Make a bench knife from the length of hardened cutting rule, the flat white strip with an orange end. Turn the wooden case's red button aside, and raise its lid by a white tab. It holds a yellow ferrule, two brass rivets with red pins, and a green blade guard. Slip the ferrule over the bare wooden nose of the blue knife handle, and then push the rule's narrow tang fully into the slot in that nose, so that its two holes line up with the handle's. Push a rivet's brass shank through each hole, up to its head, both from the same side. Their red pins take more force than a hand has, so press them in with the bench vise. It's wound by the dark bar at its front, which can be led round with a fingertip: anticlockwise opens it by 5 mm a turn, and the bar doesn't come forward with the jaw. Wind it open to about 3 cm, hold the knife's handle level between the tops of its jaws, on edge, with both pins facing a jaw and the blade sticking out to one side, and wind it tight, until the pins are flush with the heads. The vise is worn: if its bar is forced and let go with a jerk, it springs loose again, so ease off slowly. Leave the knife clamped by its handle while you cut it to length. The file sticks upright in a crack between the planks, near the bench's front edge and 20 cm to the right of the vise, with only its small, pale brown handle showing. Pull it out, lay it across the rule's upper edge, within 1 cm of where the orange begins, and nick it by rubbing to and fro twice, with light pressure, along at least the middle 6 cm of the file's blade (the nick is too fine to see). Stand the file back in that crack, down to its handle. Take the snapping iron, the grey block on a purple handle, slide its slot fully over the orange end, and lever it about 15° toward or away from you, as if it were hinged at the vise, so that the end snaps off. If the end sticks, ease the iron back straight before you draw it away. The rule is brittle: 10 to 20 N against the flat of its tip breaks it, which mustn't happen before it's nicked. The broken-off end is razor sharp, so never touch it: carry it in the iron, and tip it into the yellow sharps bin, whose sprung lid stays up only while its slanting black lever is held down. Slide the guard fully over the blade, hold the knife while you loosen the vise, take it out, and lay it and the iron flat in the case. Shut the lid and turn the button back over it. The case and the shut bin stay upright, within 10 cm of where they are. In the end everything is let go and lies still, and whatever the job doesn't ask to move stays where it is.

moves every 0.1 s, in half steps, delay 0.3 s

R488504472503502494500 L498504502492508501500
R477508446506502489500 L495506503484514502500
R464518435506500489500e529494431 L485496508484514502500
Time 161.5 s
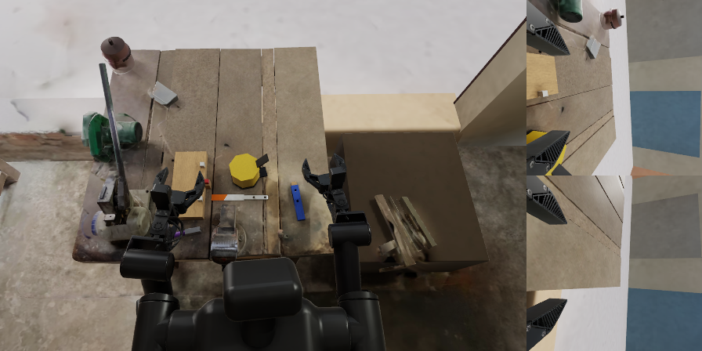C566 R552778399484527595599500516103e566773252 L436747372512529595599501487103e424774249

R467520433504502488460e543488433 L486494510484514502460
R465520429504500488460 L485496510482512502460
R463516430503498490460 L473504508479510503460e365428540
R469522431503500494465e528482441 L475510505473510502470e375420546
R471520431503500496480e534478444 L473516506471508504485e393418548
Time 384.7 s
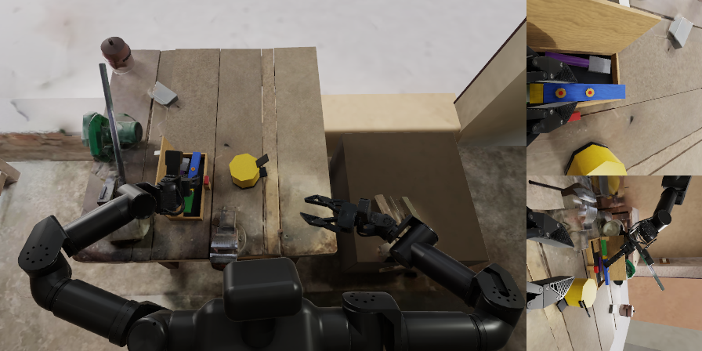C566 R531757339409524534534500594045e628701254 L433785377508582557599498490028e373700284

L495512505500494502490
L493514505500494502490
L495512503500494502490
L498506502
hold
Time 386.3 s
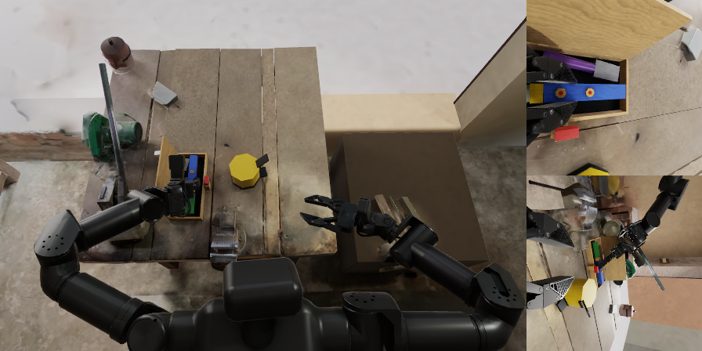C566 R531757339409524534535500594045e628701254 L431796379500582558600500499028e376704288

L500516500
L500516498
L502514498
L502508500
hold
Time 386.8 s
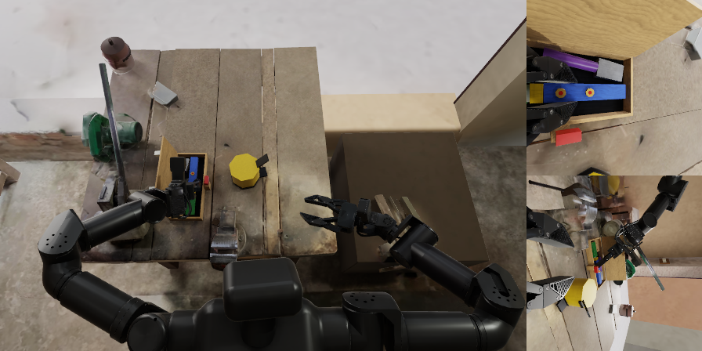C566 R531757339409524534535500594045e628701254 L431800379500582557600500499028e377705289

L500500500500502498514
L500500500500500498509
L496500499500500500506
hold
hold
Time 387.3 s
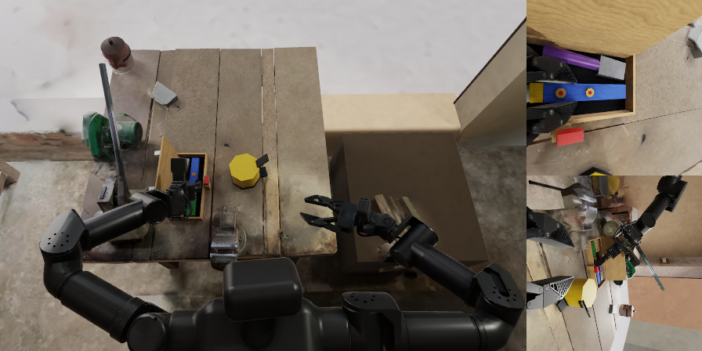C566 R531757339409524534535500594045e628701254 L431801379501582557600499498031e377705290

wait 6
L501458494500506502500
L502414486499512504500
L503410494501524504500
L504430501501532506500
L500446500501534508500
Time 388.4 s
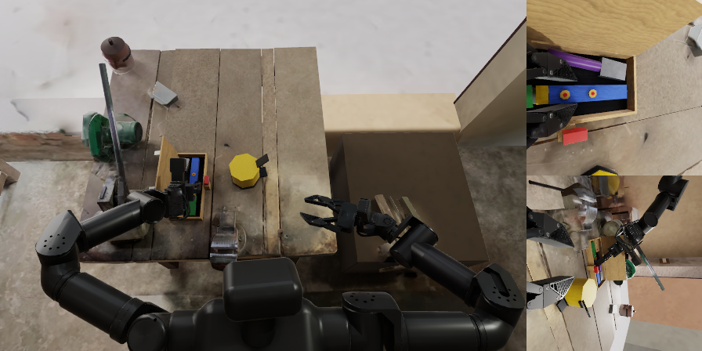C566 R531757339409524534535500594045e628701254 L431797377502583556600501495035e376703288

L500450500501536506500
L498452500499534508500
L498450500499534508500
L502450500501536508500
L502452500501534508500
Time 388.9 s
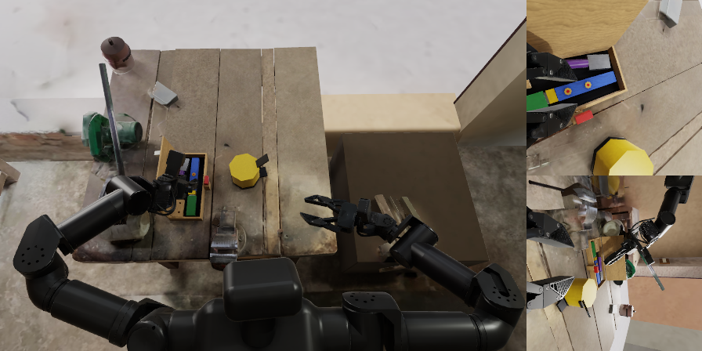C566 R531757339409524534535500594045e628701254 L432783374514584552593506464035e373696283

L500454498499534508500
L500452498499536508500
L499454496499534510500
L497456494497534510500
L495462491497536510500
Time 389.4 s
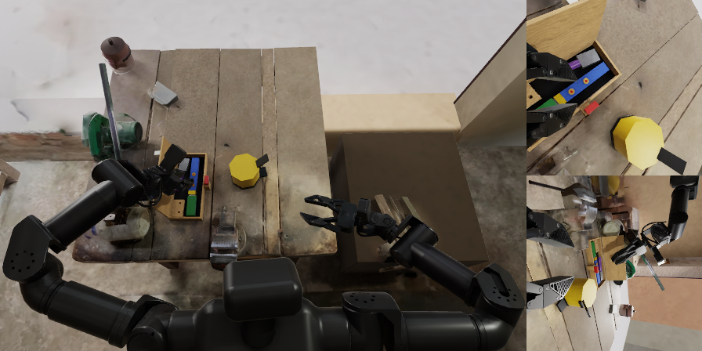C566 R531757339409524534535500594045e628701254 L431773372524587543575511435035e373690282

L489462490496536512500
L486466486494534513500
L482468487494534513500
L474472484492534513500
L464476485492532515500
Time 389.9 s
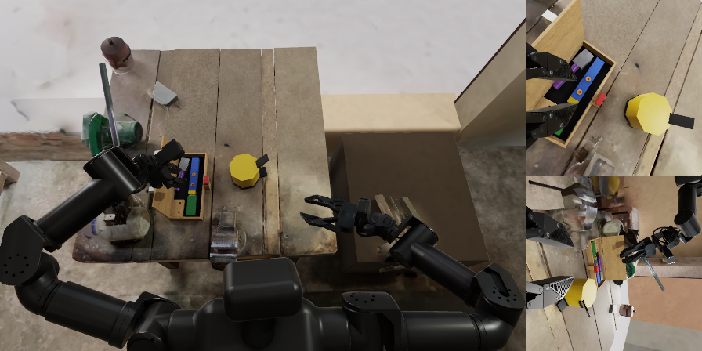C566 R531757339409524534535500594045e628701254 L428764369527591530549514414035e373685281

L448482483489528519500
L438486480487526520500
L438492481489524519500
L446494485492518517500
L455498486492514513500
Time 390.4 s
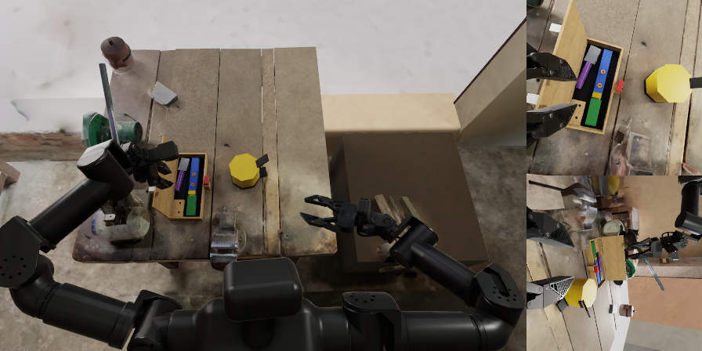C566 R531757339409524534535500594045e628701254 L418758364520597513520509402035e374681280

L473498494495508507500
L480506495497506506500
L482512496497508506500
L485514494495506505500
L487512494497504506500
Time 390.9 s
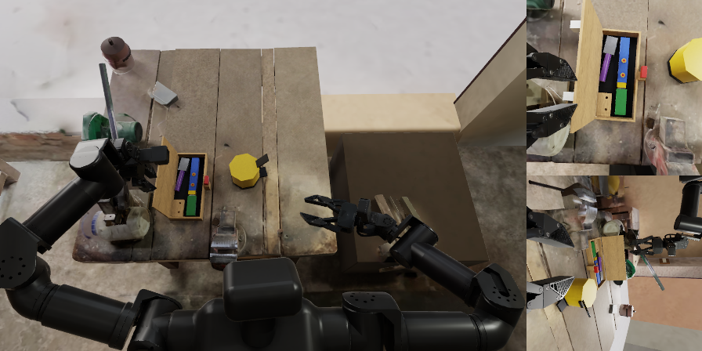C566 R531757339409524534535500594045e628701254 L407757361509599505506504400035e374679278

L491512495497504504500
L493512493498506502500
L489512494497504504500
L489512494497504504500
L494508497
